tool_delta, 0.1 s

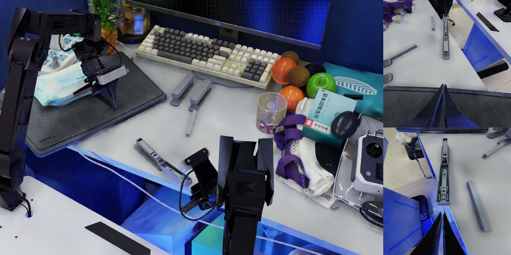R 3 1002 838, -50 65 57, 76 2 65, 0. L -210 953 1095, 47 67 -57, -77 0 -64, 0. Camera 1024, 0 69 73, 100 0 0

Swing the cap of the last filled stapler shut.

R507502508499500500500 L500500500
